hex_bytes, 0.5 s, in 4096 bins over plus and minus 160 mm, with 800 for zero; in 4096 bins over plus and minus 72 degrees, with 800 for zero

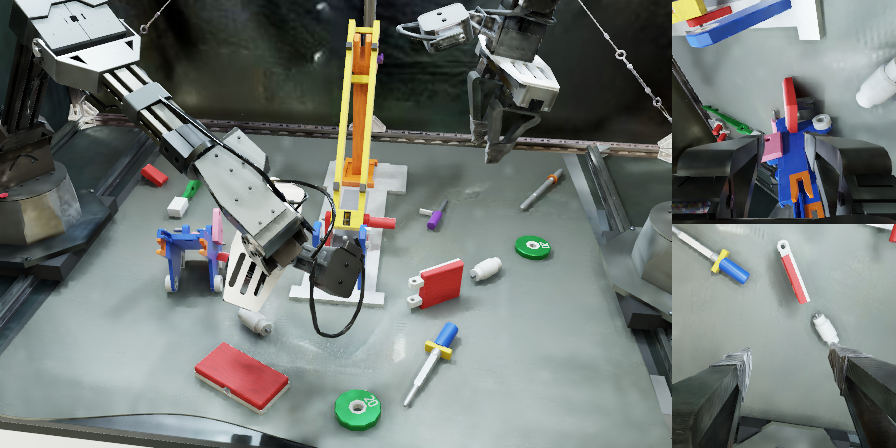R 171 340 664, -25 97 -1, -10 -1 100, 42. L -109 490 664, -20 67 72, -33 64 -69, 30. Camera 587, 0 56 83, 100 0 0

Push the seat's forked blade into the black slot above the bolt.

8008008008008008005C07D282E8FD80D8087E190B
